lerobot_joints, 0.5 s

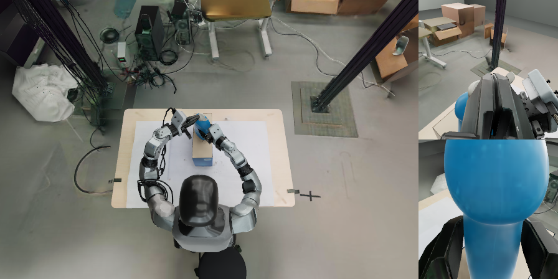R joints -56 -26 22 3 38 33 13, 407 14 263, 68 70 -21, 71 -70 -2, 44. L joints -73 42 -6 -1 -51 59 -26, 393 39 392, 60 -79 -15, -80 -60 -1, 0. Camera -17 -9 1191, 37 0 -93, 3 -100 2
{"right_j1.pos": -56.3, "right_j2.pos": -25.9, "right_j3.pos": 21.6, "right_j4.pos": 2.7, "right_j5.pos": 37.9, "right_j6.pos": 33.0, "right_j7.pos": 13.3, "right_grip.pos": 53, "left_j1.pos": -72.9, "left_j2.pos": 42.3, "left_j3.pos": -6.1, "left_j4.pos": -1.2, "left_j5.pos": -51.0, "left_j6.pos": 58.8, "left_j7.pos": -25.9, "left_grip.pos": 0}

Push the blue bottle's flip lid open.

{"right_j1.pos": -56.3, "right_j2.pos": -25.9, "right_j3.pos": 21.6, "right_j4.pos": 2.8, "right_j5.pos": 37.8, "right_j6.pos": 32.8, "right_j7.pos": 13.4, "right_grip.pos": 0, "left_j1.pos": -71.1, "left_j2.pos": 45.0, "left_j3.pos": -3.6, "left_j4.pos": -2.6, "left_j5.pos": -53.0, "left_j6.pos": 60.2, "left_j7.pos": -27.5, "left_grip.pos": 0}
